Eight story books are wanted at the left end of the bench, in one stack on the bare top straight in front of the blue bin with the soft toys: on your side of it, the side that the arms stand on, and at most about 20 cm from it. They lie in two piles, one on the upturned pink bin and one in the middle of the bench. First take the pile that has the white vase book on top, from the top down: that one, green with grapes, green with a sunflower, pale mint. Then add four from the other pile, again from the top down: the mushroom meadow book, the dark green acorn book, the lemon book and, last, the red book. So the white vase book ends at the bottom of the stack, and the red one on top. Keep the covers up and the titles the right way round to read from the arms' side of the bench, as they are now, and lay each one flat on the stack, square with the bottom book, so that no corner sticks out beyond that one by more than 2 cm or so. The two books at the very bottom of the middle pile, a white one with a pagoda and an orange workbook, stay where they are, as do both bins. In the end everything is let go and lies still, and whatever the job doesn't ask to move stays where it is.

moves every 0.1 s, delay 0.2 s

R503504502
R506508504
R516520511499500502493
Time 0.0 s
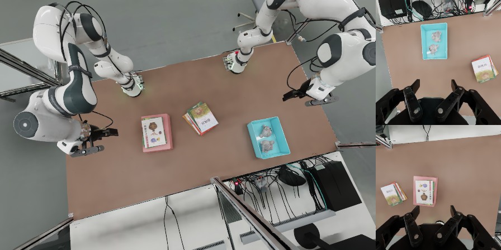C579 R392682269505600504403506477085e369627384 L646681325506600501401506484086e626628441

R525531516499501503493
R537545525498501504485
R542555534497502506492
R545561541495502507484
R545564545495502508491
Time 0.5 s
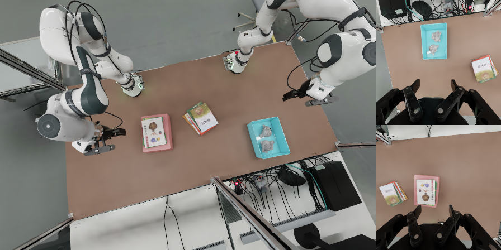C579 R401691272504600505403505477075e370626385 L646681325506600501401506484086e626628441

R544565546494502508483
R542565544494502508491
R541563541494502507484
R540562539495502507491
R536555534495502507486
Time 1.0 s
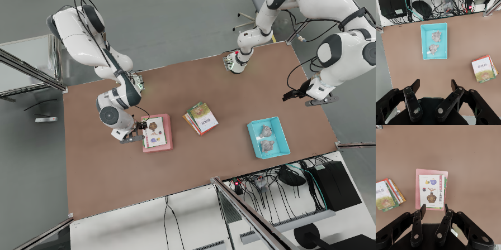C579 R421717286496600503403497477054e372626390 L646681325506600501401506484086e626628441

R533551528495502506493
R528543520496502505490
R523536515496502504500
R515525508497502503495
R510517504497501503500
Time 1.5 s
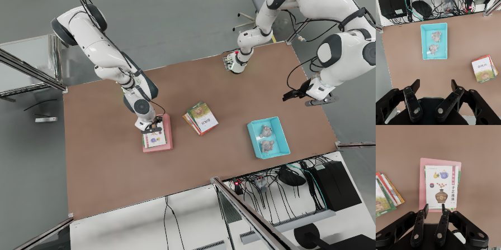C579 R436737300489599500403490478037e375626389 L646681325506600501401506484086e626628441

R505509500497501502500
R502504499496501502500
R500501498496501501500
R500500498497501501500
R499500498497501501500
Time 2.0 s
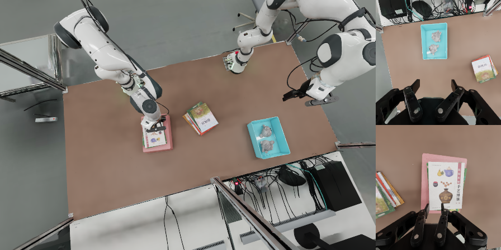C579 R440743302487599500403488479034e378627386 L646681325506600501401506484086e626628441

R499500498497501501500
hold
hold
hold
hold
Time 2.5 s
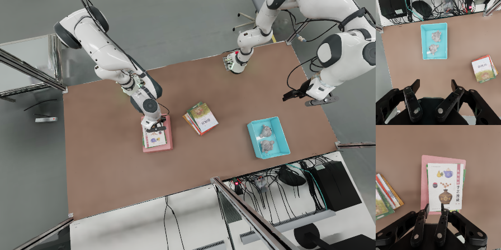C579 R440743301487599498403487480034e378627387 L646681325506600501401506484086e626628441

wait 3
R500502498
R502506496
R506515491
R510525485
R515534480
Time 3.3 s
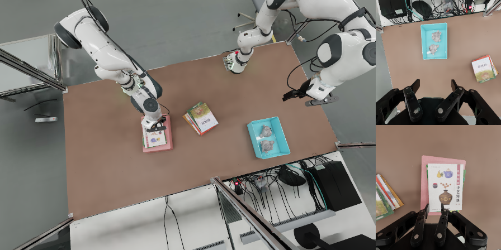C579 R440743301487599497403486480034e378627386 L646681325506600501401506484086e626628441

R518540477
R519541475
R519538474
R515533478
R511527482
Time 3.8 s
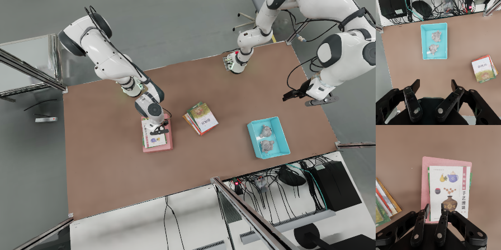C579 R443754296487599496403486480034e382629378 L646681325506600501401506484086e626628441

R507522487
R504519489
R503515491
R502513491
R502512492
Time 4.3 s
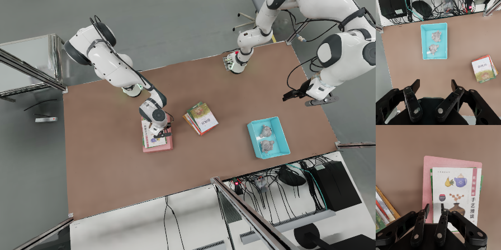C579 R446763293487599497403486479034e386632370 L646681325506600501401506484086e626628441

R502511492
R502511492
R501510493
R501510493
R501510493
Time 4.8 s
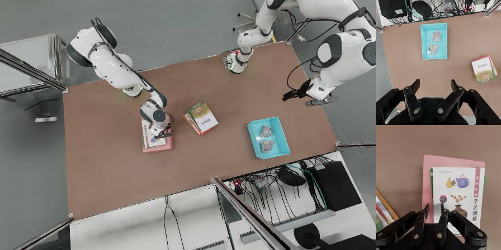C579 R446765293487599497403487479034e387633368 L646681325506600501401506484086e626628441

R501509493
R501508493
R501507493
R501506493
R501505493
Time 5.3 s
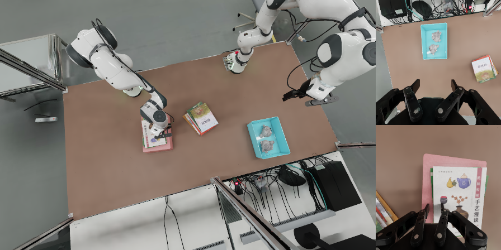C579 R446767293487599497403487479034e387633367 L646681325506600501401506484086e626628441

R502504495
R501504497
R501504500
R500504501
R500504502
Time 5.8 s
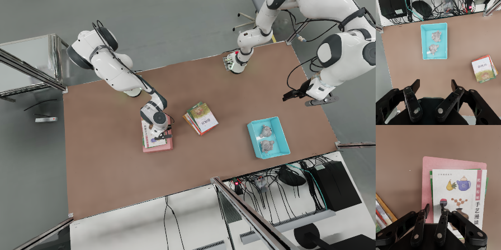C579 R447767291487599497403487480035e388634366 L646681325506600501401506484086e626628441

R500504502
R500504502
R500504502
R500504502
R500504502
R500504502
R500501502 L496502500500500502500
R500499503 L492505501499500504500
R500498503 L479512502498500509500
R500497503 L468518503497500514500
R500497503 L454526505496500520493
R500497503 L445531509495499524493
R498497503 L439534512494500527490
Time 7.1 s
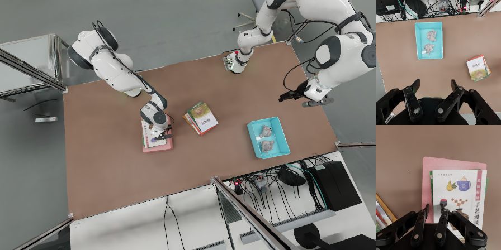C579 R447767291487599496403487480035e388634366 L640684324497600500401497484086e626628441

R497497503 L436535515493500528500
R494497502 L435535516492500528492
R491497501 L435536517492500528495
R487497501 L434535517492499528492
R485497501 L435535517492499528500
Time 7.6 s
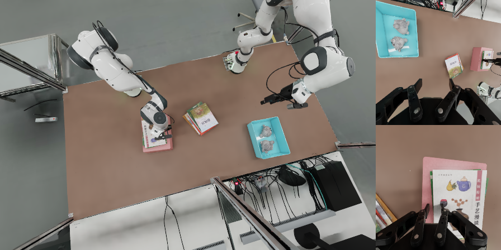C579 R447767291487599497403487480035e388634366 L616698324461592495410461483074e625627445

R482497501 L435535516492499528492
R481497502 L436534515492499528495
R479497503 L436534514492498528492
R477497503 L437534512492498527500
R475497504 L438536509492498527492
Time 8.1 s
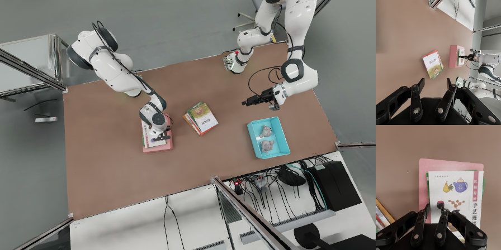C579 R445767289487599497403486482035e388634366 L589712328429569489432428487063e624627448

R473497504 L438538507493498527495
R471497504 L438539504493498528492
R471497505 L437540503493499528500
R471497506 L438537503494500527493
R472497506 L441534502494500526500
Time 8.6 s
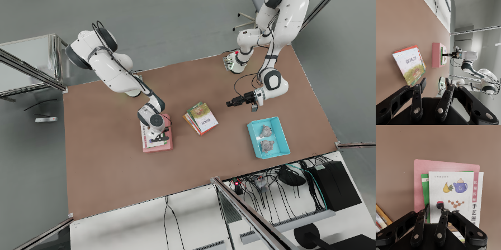C579 R441767287486599497403486482035e387634366 L564725332409537482464407492054e623629440

R473497507 L451528500495499523494
R473497507 L459522499495499520500
R477495507 L471513495495499514500
R481493507 L479506493496499510500
R483485508501498497500 L488500492496499506500
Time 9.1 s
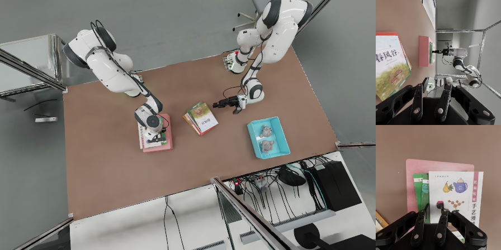C579 R436767287485599497403485482035e385633366 L544737335402508481493400496046e622636420

R485478508501498495500 L493496493497499504500
R477474506503498486500 L496494494497499502500
R470472506504498478500 L496494495497499502500
R459474503505499470509 L496495496497498502500
R451477501504499465509 L497495497498498502500
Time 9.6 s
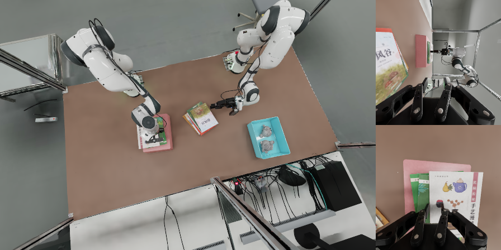C579 R432765286491600500402491481035e383632368 L541739334402502481498400498046e622640414

R449479501504500463513 L497497498
R451481500503500462505 L498499499
R454481501504500462509
R459480500504500461505
R463481498504500460509
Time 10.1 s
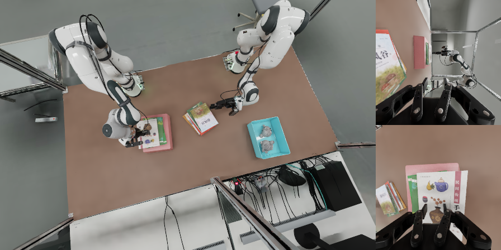C579 R414760283533594510408534483047e374629373 L540738333402500480500400499046e622640414

R467483492504500459505
R472492487504500459506
R475501482504501459500
R481514481503501459500
R486522480503501459500
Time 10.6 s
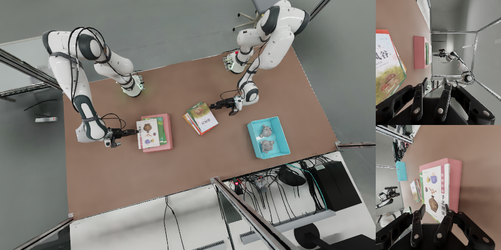C579 R398756286572567518434574490057e365633363 L540738333402500480500400499046e622640414

R491524480501502463500
R494522480500502467500
R498513480498502475500
R501502481496503481500
R504490481495503487500
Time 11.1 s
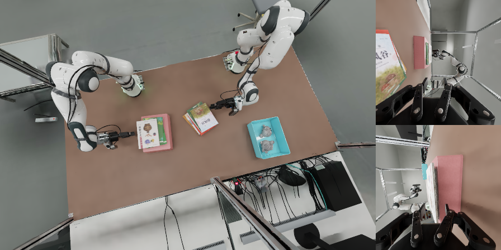C579 R390767285593530523469595500058e356651338 L540738333402500480500400499046e622640414

R505482482493504491500
R505478483493504493500
R505478485493505494500
R504479487493505494500
R504480488494505494500
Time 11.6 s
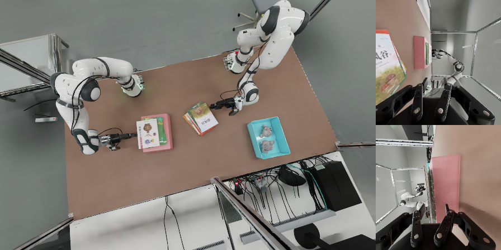C579 R390771283594521525478597501058e352660331 L540738333402500480500400499046e622640414

R503482491495504495500
R501487495496503497500
R501492498498502498500
R502497501
R503500504
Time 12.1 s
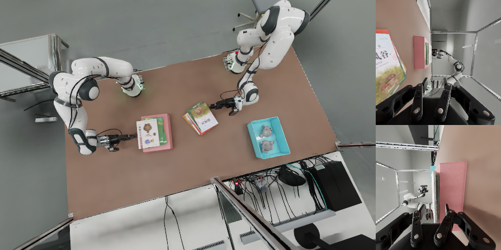C579 R390767280596517521483598497058e351659331 L540738333402500480500400499046e622640414

R503502504
R502502503
hold
hold
hold
